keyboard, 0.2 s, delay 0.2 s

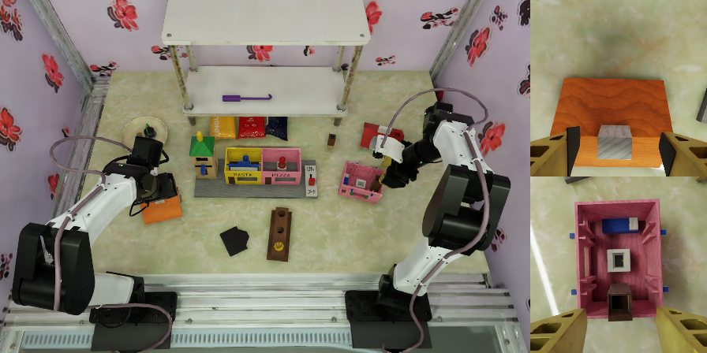R 316 839 487, -41 90 12, 28 0 96, 43. L -282 874 447, -9 93 36, 96 -1 27, 54. Camera 952, 0 87 49, 100 0 0

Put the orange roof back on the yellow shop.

R> x1 L> f1
